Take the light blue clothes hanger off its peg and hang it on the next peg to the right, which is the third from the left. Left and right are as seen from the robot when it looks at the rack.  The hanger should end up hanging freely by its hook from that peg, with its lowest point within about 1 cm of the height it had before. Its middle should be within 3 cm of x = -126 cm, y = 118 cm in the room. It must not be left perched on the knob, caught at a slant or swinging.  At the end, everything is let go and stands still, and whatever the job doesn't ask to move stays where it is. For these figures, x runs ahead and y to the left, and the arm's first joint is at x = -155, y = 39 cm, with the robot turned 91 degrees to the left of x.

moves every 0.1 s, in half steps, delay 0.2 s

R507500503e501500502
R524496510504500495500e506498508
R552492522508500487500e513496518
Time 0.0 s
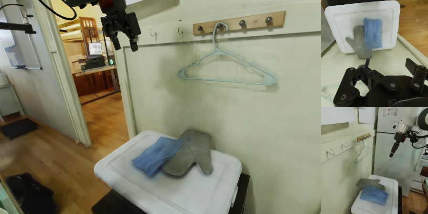C522 R469506387511597523424493565088e392414279

R587486535514498478500e522496531
R620482544517498469500e531494544
R645476548520496462500e540494555
R661470554521494456500e550494565
R668464554520494452500e558496570
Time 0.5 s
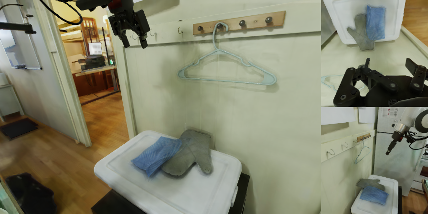C522 R479504392521593530424496565088e394414282

R672458552521492449500e564500572
R669452548521490446500e569504572
R660448542521490446500e570508570
R650448535519490446500e573512566
R634448529517488447500e571514560
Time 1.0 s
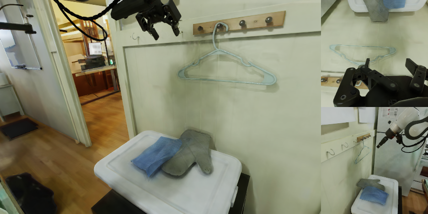C522 R508496400546576545423509563088e403413293

R616452524515488451500e569516554
R596456519514490457500e563518546
R580460513510490462500e554516540
R563466510507492468500e546514531
R546474507506494477500e535512522
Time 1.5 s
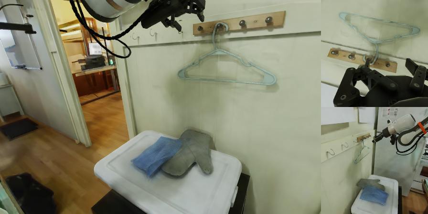C522 R529488404563554556425525561088e414415302

R531482506503496483500e522508514
R521486505500496490500
R515488504500498493500
R512488504
R509490503
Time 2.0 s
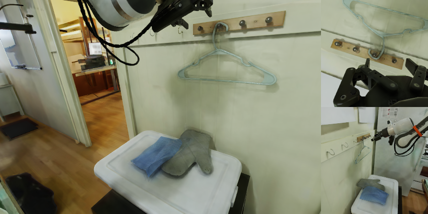C522 R534485404567545559426530560088e418417305

R509492503
R509492503
R509492503
R509492503
R509492503
R509494503
R508496502
R506498501
hold
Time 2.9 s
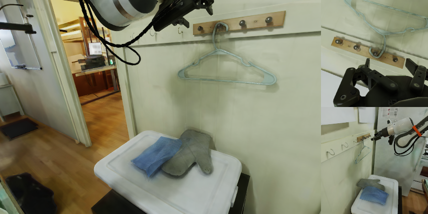C522 R535484405567544560426532560088e419417305

hold
hold
R506512508500500500460
R513524515500500500460
R528548530500500500460
R540566543501500502460
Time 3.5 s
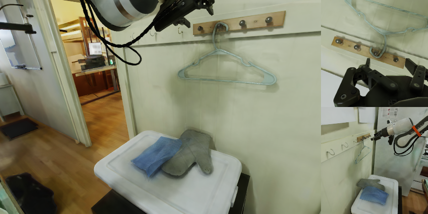C522 R536484405567544560426532560082e420417306

R553576556501500502464
R562578564501500502474
R568570570503500501483
R569560572502500499492
R564544568
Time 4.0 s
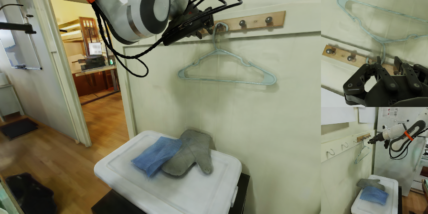C522 R543497411567545559426531560037e429423314

R558530562
R541516549
R528506537
R514502524
R506498515
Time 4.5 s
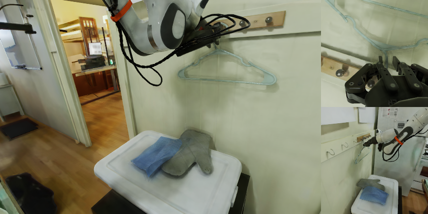C522 R553505421567544560426531560033e439432323

R501498512
R498498508
R497500507
R496500508
R495502506
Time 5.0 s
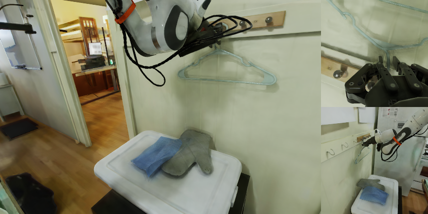C522 R555505422567543560426531560033e441433324

R495502506
R495502506
R495502506
R495502506
R496502505
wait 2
R503502498
R503502498
R503500498
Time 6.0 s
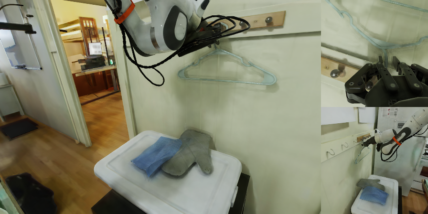C522 R554505423567543560426530560033e441433325

hold
hold
R502502496
R502502496
hold
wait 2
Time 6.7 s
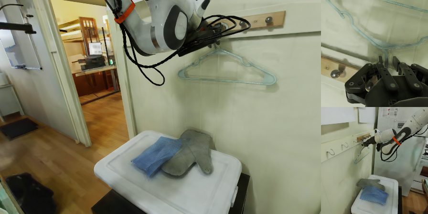C522 R554505423567544560426531560033e441433325

hold
R499500498500500500467
R499500498501500502467
R497500499501500502469
R497498499501500502478
R499498498501500502487
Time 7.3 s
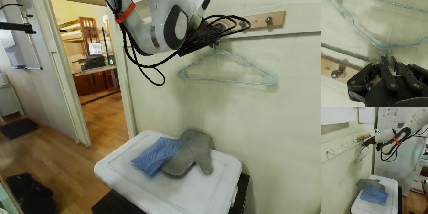C522 R554505423567544560426531560017e441433325

R497498499501500502492
R497498499501500502492
R497498499501500502492
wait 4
R497494499
R497490499
R495484496
R493476493
R486474483
R479474476
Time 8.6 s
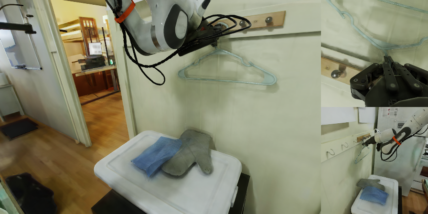C522 R554504423567544560426531560008e440433325

R472484463
R465492453
R470498446
R477498443
R501496441
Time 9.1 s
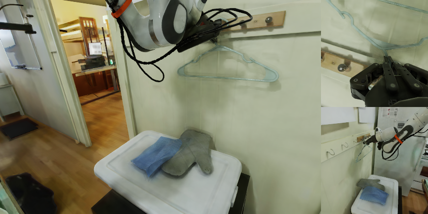C522 R553501420567544559427531560008e439431322

R518494441
R535494442
R546496444
R548494457
R547494470
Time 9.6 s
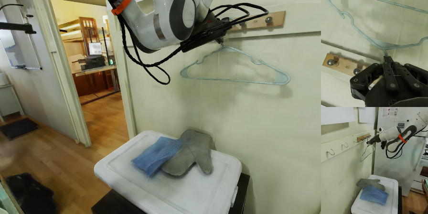C522 R557502410567546559426531560007e440429316

R537498487
R529502500
R516502509
R508502512
R505502511
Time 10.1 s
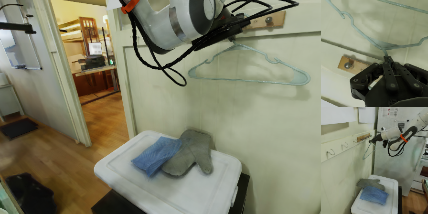C522 R564500402567545559427531560007e445430311

R503502508
R503502508
R503502505
R503502505
R503502505
R503502505
R502504506
R503504505
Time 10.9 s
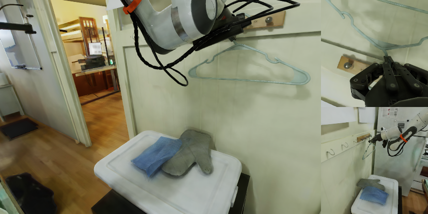C522 R564500403567545559426531560007e445430310

R502502503
hold
hold
hold
R503500508
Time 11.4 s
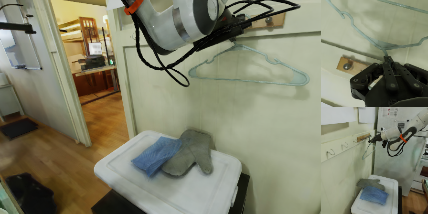C522 R565501404567545559426530560007e446431310

R506500513
R513500523
R519500528
R523502533
R525504536
R523510533
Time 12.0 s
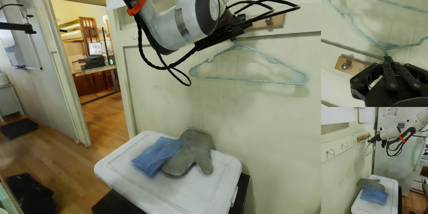C522 R566500406567544560426530560007e448432311

R519516531
R514520524
R511520519
R508518512
R507514507
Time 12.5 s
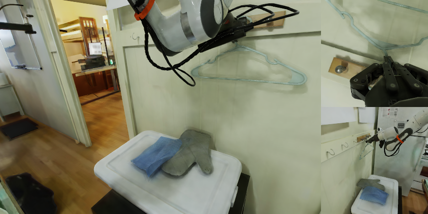C522 R569502410566544560426530560007e451436313

R506508505
R505502504
R504498502
R502498503
hold
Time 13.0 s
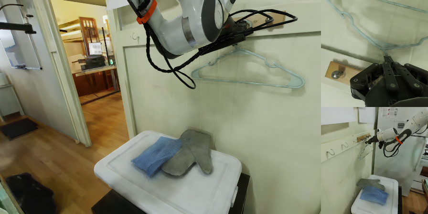C522 R570505411566545560425529560007e452437314

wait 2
R503500501499500496540
R501500502499500496540
R500498500499498496540
R498498497499498496540
R490496490499498496540
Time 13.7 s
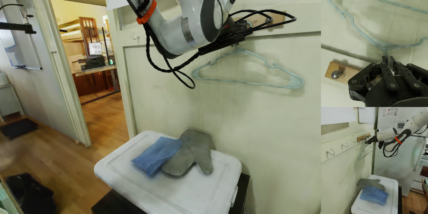C522 R570505412566545560426529560021e452437315

R483494483499498496540
R467488467501498497540
R450482452499498498538
R431468436499498498529
R417452421497500499520
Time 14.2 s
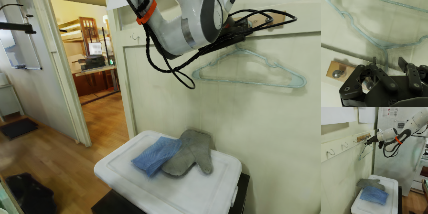C522 R570504411567544560426529561064e451436314

R409436417497498499512
R406426417
R413428427
R422438437
R437458454
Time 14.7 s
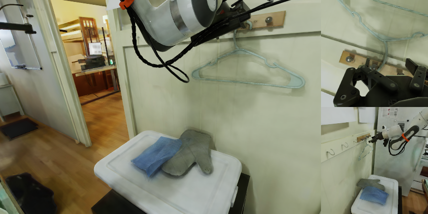C522 R561494401567542561426530560088e443428308

R448476468496502505500
R460492477496502505500
R469502483495502503500
R473508485495502503500
R476508487495502503500
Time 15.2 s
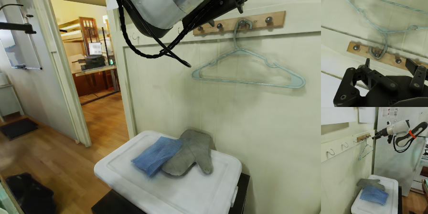C522 R555485396567541561426530560088e435422302

R478508486495502503500
R479506488
R479504488
R479504488
R479504488
R479504488
R479504488
R480502489
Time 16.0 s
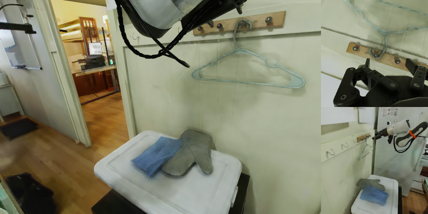C522 R554486395567542561426530560088e434422302

R486500490
R493500493
R497500495
hold
hold
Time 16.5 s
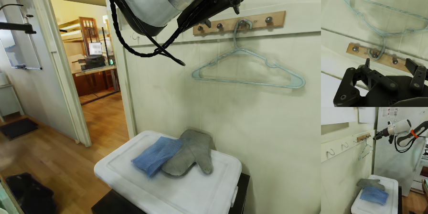C522 R552486394567544560426531560088e431420302

hold
hold
hold
hold
hold
hold
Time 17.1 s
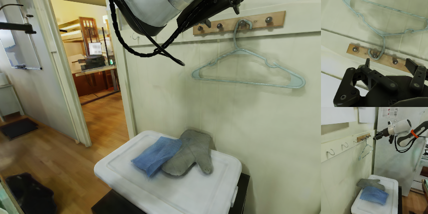C522 R552486394567544560426530560088e431420302

hold
hold
hold
hold
hold
hold
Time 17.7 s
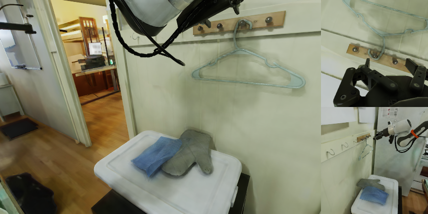C522 R552486394567544560426530560088e431420302

done
